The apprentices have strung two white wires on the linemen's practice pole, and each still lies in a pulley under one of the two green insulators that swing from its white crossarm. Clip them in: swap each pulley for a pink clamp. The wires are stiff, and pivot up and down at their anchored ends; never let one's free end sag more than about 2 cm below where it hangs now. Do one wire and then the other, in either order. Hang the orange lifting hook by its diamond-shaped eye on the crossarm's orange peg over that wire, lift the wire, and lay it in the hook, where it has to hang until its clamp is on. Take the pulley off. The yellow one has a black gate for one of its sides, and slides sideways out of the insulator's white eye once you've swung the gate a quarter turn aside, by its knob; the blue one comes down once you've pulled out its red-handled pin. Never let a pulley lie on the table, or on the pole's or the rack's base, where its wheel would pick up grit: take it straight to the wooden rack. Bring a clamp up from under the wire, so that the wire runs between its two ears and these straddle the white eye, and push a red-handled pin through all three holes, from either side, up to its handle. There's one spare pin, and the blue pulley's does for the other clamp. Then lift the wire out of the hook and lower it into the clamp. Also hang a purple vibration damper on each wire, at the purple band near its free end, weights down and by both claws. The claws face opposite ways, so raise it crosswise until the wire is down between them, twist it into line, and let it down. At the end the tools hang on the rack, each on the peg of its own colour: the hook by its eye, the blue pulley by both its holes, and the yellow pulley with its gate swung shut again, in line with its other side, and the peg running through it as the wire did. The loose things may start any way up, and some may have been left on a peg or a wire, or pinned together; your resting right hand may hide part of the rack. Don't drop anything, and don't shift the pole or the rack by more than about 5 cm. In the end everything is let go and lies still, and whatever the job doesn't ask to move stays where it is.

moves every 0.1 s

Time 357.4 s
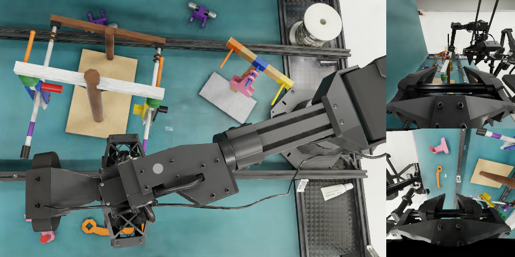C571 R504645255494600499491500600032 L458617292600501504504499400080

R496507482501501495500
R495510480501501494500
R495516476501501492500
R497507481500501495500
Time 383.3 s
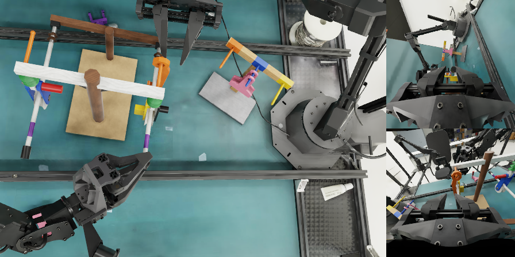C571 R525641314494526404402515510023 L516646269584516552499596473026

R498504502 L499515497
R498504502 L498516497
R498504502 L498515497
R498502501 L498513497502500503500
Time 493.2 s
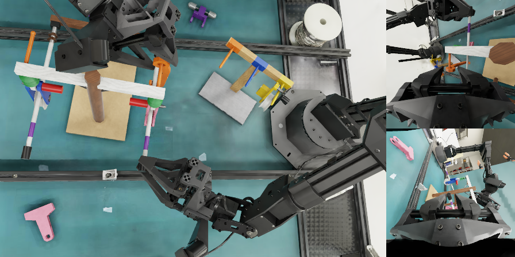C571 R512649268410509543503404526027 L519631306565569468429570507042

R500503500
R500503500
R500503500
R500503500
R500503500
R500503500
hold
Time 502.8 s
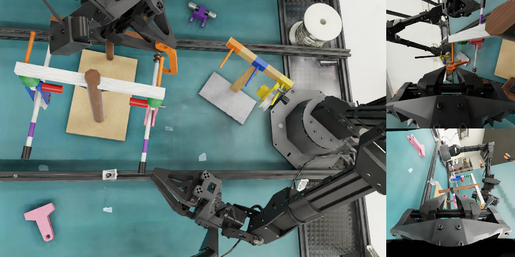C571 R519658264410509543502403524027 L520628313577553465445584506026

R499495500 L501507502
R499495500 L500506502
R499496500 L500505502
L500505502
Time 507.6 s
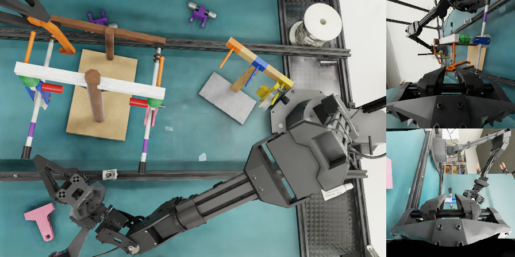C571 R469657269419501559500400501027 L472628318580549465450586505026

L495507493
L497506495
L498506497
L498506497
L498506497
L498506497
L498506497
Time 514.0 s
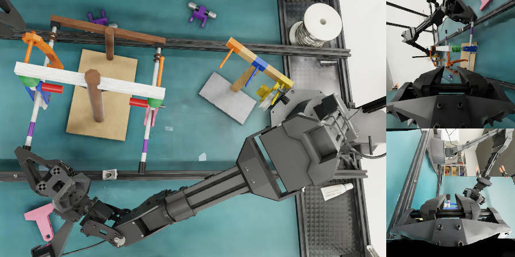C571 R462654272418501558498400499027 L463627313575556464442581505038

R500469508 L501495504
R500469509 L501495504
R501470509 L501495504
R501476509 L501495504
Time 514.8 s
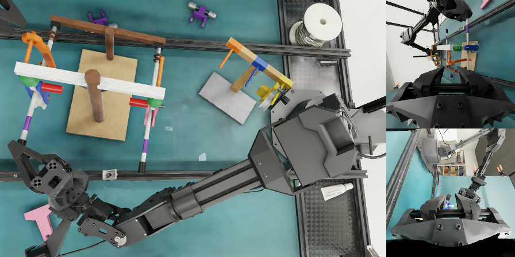C571 R462645273418500558499400499027 L463626314575555464442582505038

R500494506
R501498504
R500503503
R500507503
R500510502
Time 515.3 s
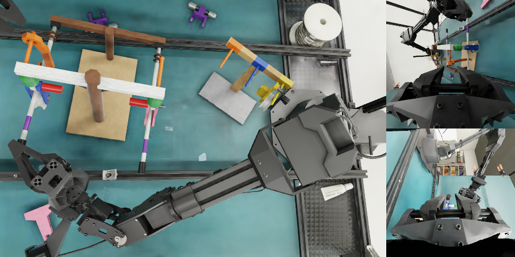C571 R462645273418500558500400500027 L463626314575555464443582505038

R500511502
R500513501
R501513501
R500511502
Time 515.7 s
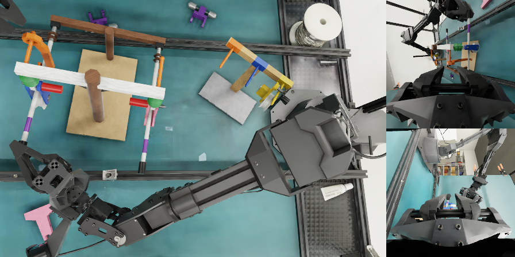C571 R462647273419500558500400500027 L463626314575555465443582505038

R501513501
R501515501
R501514501
R501510502
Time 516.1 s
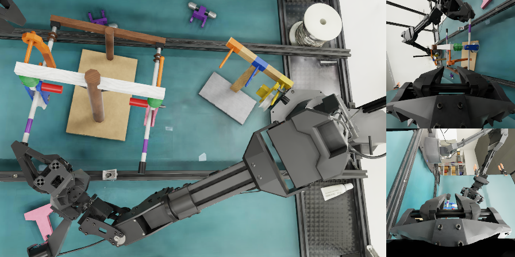C571 R462649273419500558501400500027 L463626314575555465443582505038

R500509501
R501508501
R501508501
R500507501
R500507501
R500507501
R500507501
R500507501
R500507501
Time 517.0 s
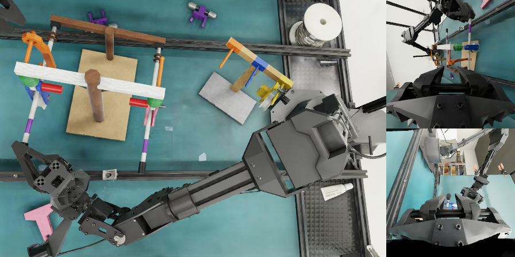C571 R462649273419500558500400500027 L463626314575555465443582505038

R500507501
R501505501
R500503501
R501503501
R501503501
R501503501
R500502501
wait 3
R501502500
hold
hold
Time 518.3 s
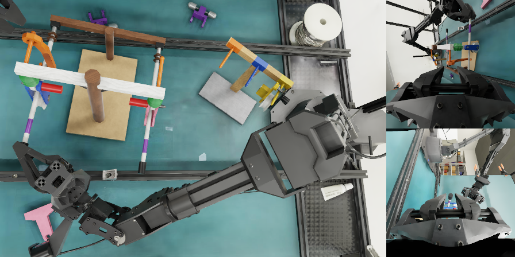C571 R462651273419500558500400499027 L463626314575555465443582505038

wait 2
R512501493 L503506503494494500500
R523501485 L506510507488489500500
R527496491499507501500 L504516508484486501500
R526490500498513501500 L502520508482485501500
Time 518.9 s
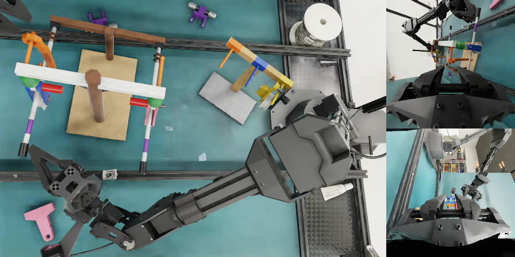C571 R469653272422500563499400499027 L465628316580551467443582489038

R521487511499518501500 L497521505481485500505
R515485520499521502500 L494521503480486500505
R513485523498522502506 L490520500479487500507
R513490524499523501506 L487521497479487500505
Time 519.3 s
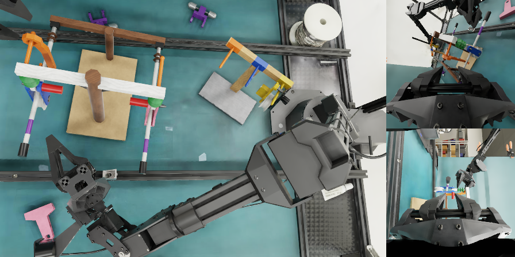C571 R475649277439499580501400499030 L463634318585544470447577463045

R513491528499523500500 L486522493478488500507
R513492531499523500500 L485522490479489499505
R503494531499515500500 L487522487479489499506
R493496531499507500500 L489522485479489499500
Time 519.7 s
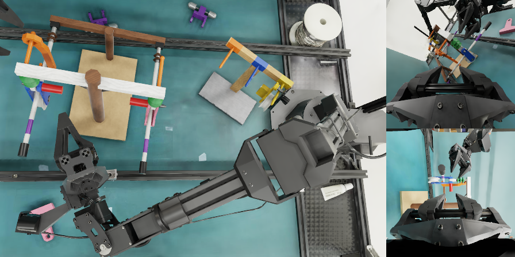C571 R479647287459499591501400500032 L459641315589536473455565439053

R491498521 L494523482478490499507
R494497510 L497523482478489499505
R497497501 L500523481478489499506
R497497497 L502523478478490499500
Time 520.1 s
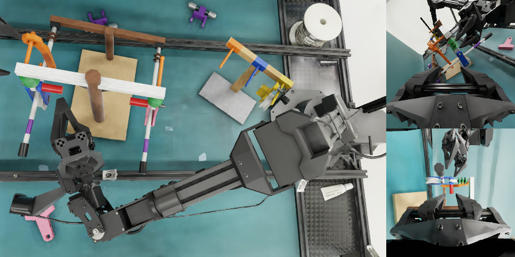C571 R478647292461500592500400500032 L458647310593528477466549420061

R497496496 L502524478479490500500
R497496497 L501523479479490500500
R497496497 L499523480479490501500
R497496496 L497521482480491501500
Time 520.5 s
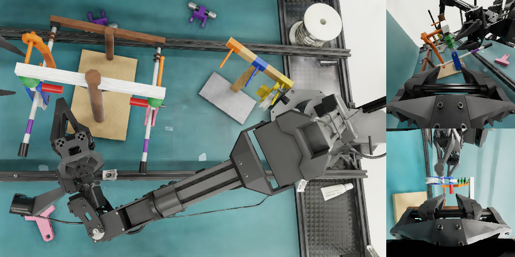C571 R477647292461500592500400500032 L459653305596522484478528407062

R498497497 L496517486486494502500
R498498498 L494515488487495502500
R499498498 L494514489487495502500
R499498498 L494514488487496501500
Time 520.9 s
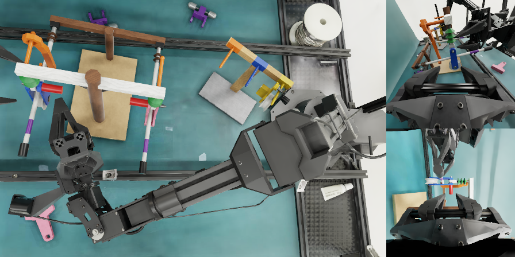C571 R477647292460500592500400500032 L458656303597521489486514402062

R499498498 L494511489490498501500
R499498498 L497510490492499501500
R499498498 L500510490494499501500
R499499498 L502510490494499501500
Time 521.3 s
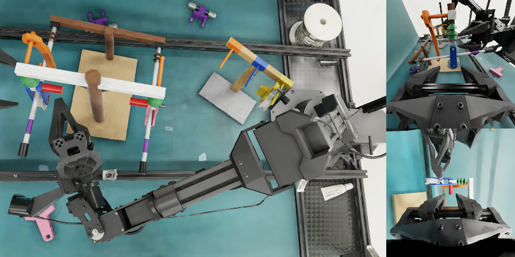C571 R477646292460500592501400500032 L459658302598520491490505401062

R499499498 L502510490494499502500
L499508492496500502500
L497507492
L496506494
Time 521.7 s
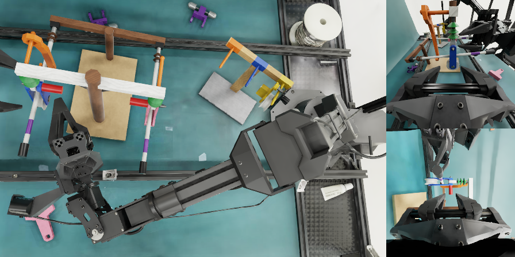C571 R477646292460500592501400500032 L460659301598520492492501400062

L496506493
L496505493
L496505492
L496505492
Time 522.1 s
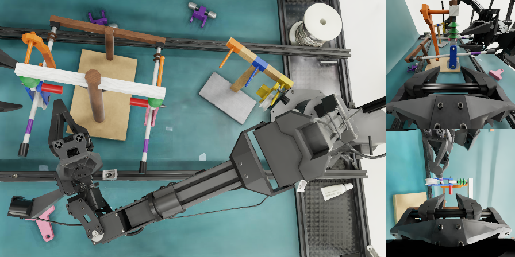C571 R477646291460500591501400500032 L460659302598520492492501400062

L496505492
L496505492
L496505493
L496504494
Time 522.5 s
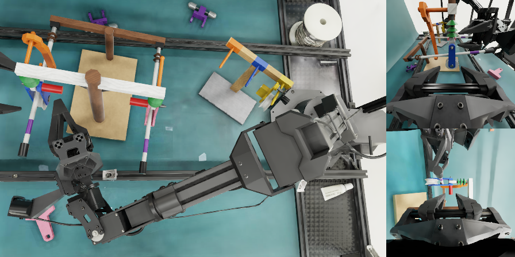C571 R477646291460500591501400500032 L459660301597521491491501400062

L498502496
L498502497
L498502497
L498502498
L498501498
L499501498
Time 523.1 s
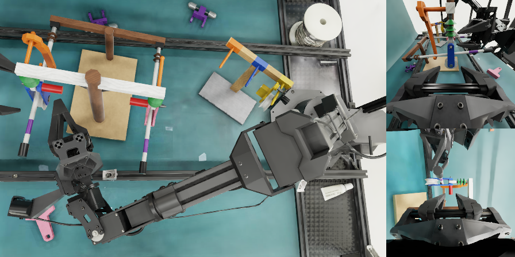C571 R477646291460500591501400500032 L459660300597521491490501400062

L499501498
L499501499
L499501498
L498502498
L499501499
L499501499
L498502498
L498502498
R496500508500500501500 L505504498
R493500514 L510505497499500500500
R491500517500499502500 L513504497
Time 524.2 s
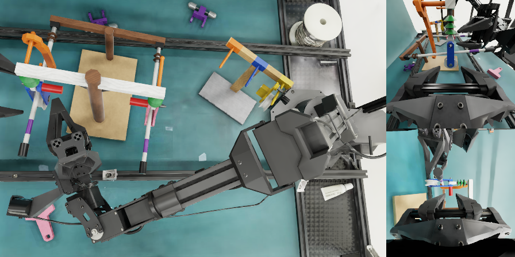C571 R475646292459500591501400500032 L460662299597522491491500400062

R493500518 L514502498
R495500514 L513502500500499499500
R496500511 L512501500
R497500509 L511501499
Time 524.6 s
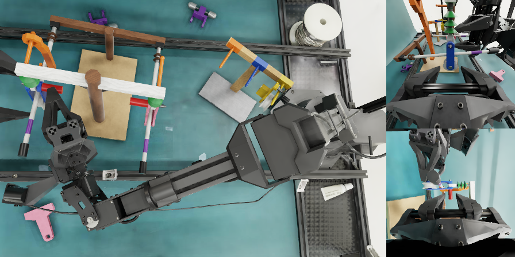C571 R474646296458499591502400500032 L464663299597522492492499400062

R498501507 L508499500
R499500506 L508499499
R500500504 L509500499
R500500503 L509500499
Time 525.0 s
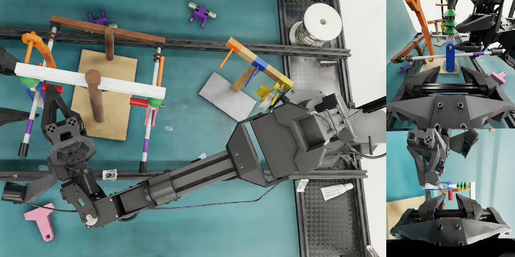C571 R473646297458499591502400500032 L466664299597522492492499400062

R500500503 L506499500
R500501503 L504498500
R500500503 L503498500
R500501503 L502498499
R500501503 L502498499
R500501503 L502498500
R500501503 L502498499
R500501503 L502498500
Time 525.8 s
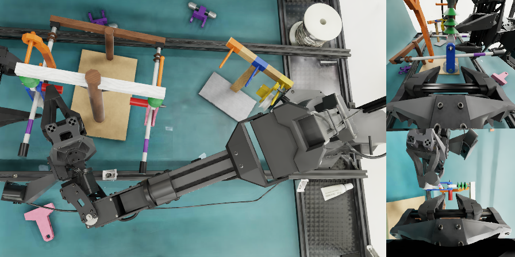C571 R473646297458499591502400500032 L467664299597522492492499400062

R500501504 L502498499
R500501502 L502498499
L502498499
L502498500
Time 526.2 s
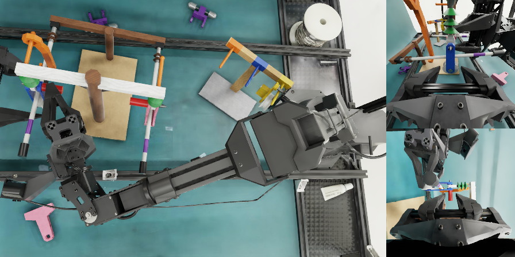C571 R473646298459499591502400500032 L467664299597522492492499400062

L502498500
L502498500
L502498500
L502498500
L502498500
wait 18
R500500500500500500468 L499501500499500501471
R500500500500500500468 L500500500499500501471
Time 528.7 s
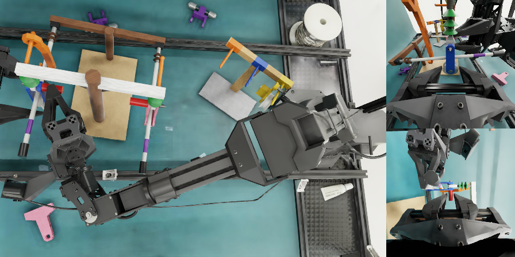C571 R473646298458499591502400500015 L468664299597522492491500400046

R500500499500500500481 L500499500500500500483
R500499500500500500488 L500499501500500500492
R500499500500500500488 L500499500500500499492
R500500500500500500488 L500499501499500499492
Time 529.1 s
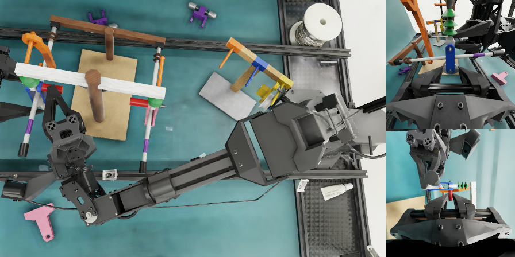C571 R473646298458499591502400500012 L468663299597522491491500400042

hold
hold
hold
hold
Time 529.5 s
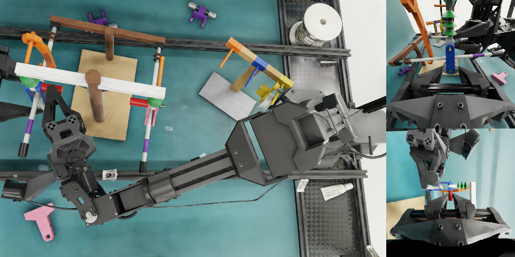C571 R473646298458499591502400500012 L468663298597521491491500400042

hold
hold
hold
R501499499
R503499500
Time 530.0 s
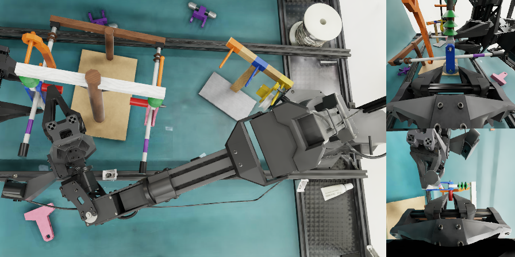C571 R473646298458499591502400500012 L468663299597521491491499400042

R505499500
R508499499
R507498499
R508498499
